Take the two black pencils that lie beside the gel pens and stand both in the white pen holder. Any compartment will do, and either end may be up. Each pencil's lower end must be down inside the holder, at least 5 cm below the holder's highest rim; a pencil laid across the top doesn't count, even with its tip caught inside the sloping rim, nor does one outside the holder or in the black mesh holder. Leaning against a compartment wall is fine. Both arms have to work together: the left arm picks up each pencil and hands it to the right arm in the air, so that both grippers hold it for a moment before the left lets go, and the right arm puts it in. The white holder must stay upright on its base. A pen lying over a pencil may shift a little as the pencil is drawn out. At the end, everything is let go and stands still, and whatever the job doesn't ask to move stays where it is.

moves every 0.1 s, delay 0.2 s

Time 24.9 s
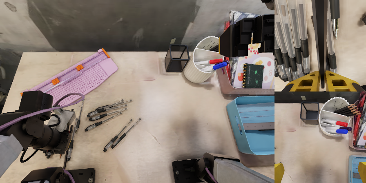C568 R560564306494588547600502509094 L440634257498600497599501483006

L526475522510497493495
L527477524512497493495
L530478526514498493495
L537474532517500492495
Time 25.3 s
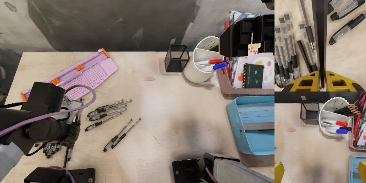C568 R560564306494588547600502509094 L449627264503600509598498481006

L529476530516498493495
R497501500 L530477534518497492495
R493502501500502500500 L534478536519498492495
R490503502500503500500 L541476540522500492495
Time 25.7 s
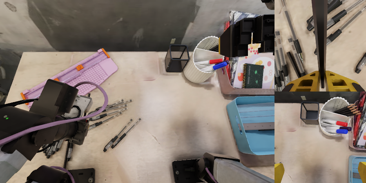C568 R560564306494588547600502509094 L457624268507598516597497477006

R485504503500505500488 L544476544524499491495
R482504503501507500488 L544477547525498491495
R481505503501508500494 L543477548525498490495
R482504503502510499492 L544478548525498490495
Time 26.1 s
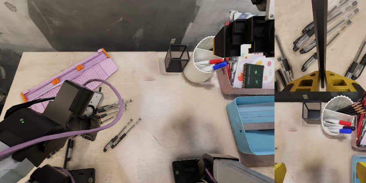C568 R557566307495589545600502508086 L467622274513595529596496472006

R483502504502511499492 L545478547526498490495
R484502504502511499495 L545479545525498490495
R484503504502511500491 L545479544526498489495
R484506505501511499492 L545480544526498489495
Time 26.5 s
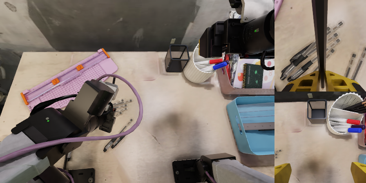C568 R549569308497589545600501503076 L479620284518588544595497469006

R484507506501511499500 L545480542525499489495
R483507506501511499492 L546478542525499488495
R483507506501512499492 L547476542526500487495
R484506506501511499495 L547474541526500487495
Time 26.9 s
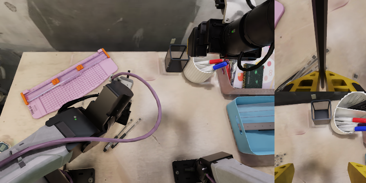C568 R542571309501589545600501496065 L492620294523577559594499465006

R484506506501511499491 L547473540526501487495
R484505506502511499491 L548471540527501488495
R483504506502511499500 L548468539527501488495
R484503506502511499492 L549465539527502487495
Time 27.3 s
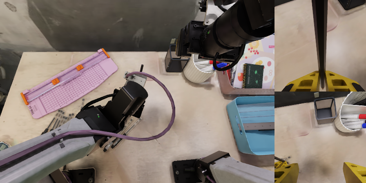C568 R536573310504590544599500490054 L502622301528567569593499463006

R486501506502510499492 L547459538527502486495
R488498506503509499500 L544457535525501486495
R491496505504508499500 L538459530523501487495
R494496504503507499500 L533462525520501488495
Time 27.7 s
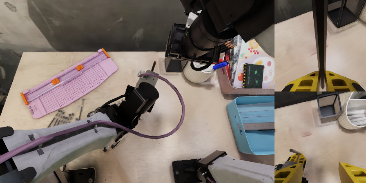C568 R529577311508590542599499483045 L512623309532554578592503460006

R496496503503506499495 L528465521517501489495
R496495503503505498495 L525467518515501490495
R496495502502504498500 L523469515514501490495
R497495502502503498500 L521471514513500491495
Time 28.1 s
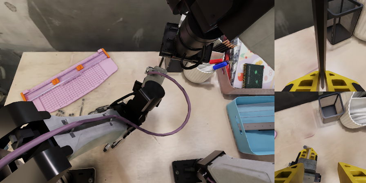C568 R527578311510590543598499478042 L518620314535544583591503459006

R498496502502503498500 L520473513512500491495
R499497501501503498500 L520473513511500491495
R499497501501503498500 L519473512511501492495
R500496501501503498500 L517474510510501492495
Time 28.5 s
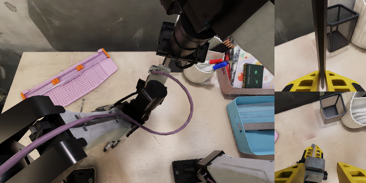C568 R525578312511590543597500476040 L522619317537538585591504459006

R501495500501502498500 L515475508509500493495
R502495499501501498500 L513476507508500493495
R502495499501501497500 L513476506507500493495
R502495499501501497500 L512477506507500493495
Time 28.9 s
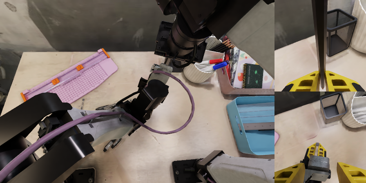C568 R524578312511590543597500474040 L523618318537536585591504458006

R502496499 L512478506507500493495
R502498500 L510480505506500494495
R502500500 L506487503504500496495
L502493502502500497495
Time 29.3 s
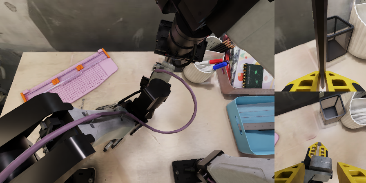C568 R524577312513589544597499474040 L525615319539532587591503458006

L500498501
hold
hold
L499502500
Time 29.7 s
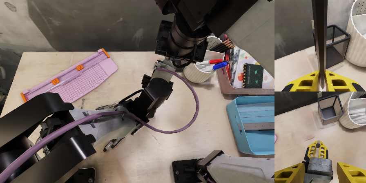C568 R525577312514589544596498473040 L526612320540527588591501459006

L500502500
L500502499
L500502499
L500502499
L500502499
L500502499
R500505503 L500502499
R500510506 L500502499
R501520511 L500502499
R503529515 L500502499
R504534519499499500494
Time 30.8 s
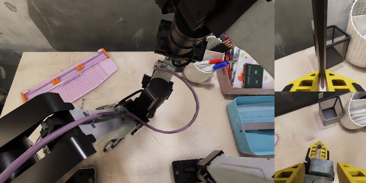C568 R524577313514589544596498473040 L526612320540527588591501459006

R504534522500499501494 L500502499
R501527518
R499519514
R497511509501498502465
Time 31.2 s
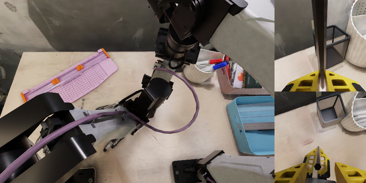C568 R526587317516589543596496472035 L526612320540527588591501459006

R498507505500498502465
R500507502499499501487
R501507501499499501495
R501507501499499501495
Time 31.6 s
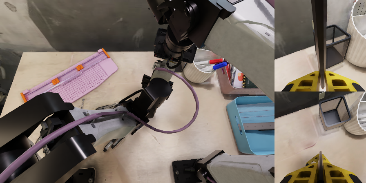C568 R526589320514588545596498473006 L526612320539528588591500459006

R501507501499499501495
R500506501
R500503501 L500497500
L500495501
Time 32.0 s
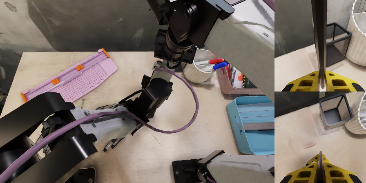C568 R526590320513589544596499473006 L526613319539529587591500459006

L501495501
L501494500
L501495500
L502494500502501500519
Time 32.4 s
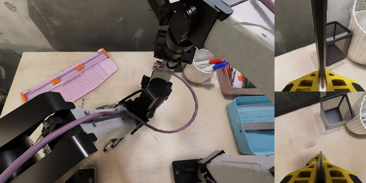C568 R525591320513589544596499474006 L526614320539530587591501459006

L502494500502501500519
L502495500502500499514
R502498499 L501497500
R501498499
